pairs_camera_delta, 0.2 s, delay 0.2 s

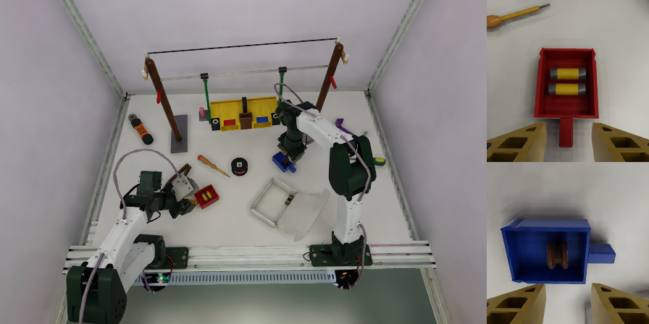R 172 -23 1018, 1 51 86, 62 67 -41, 29. L -183 130 946, 59 5 81, 54 72 -44, 31. Camera 950, -1 -50 -87

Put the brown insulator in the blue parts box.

R: position x=-7 y=+15 z=+27 rotation rx=-1.6 ry=-0.3 rz=-1.4 grip=+3 | L: position x=+0 y=+0 z=+0 grip=+1
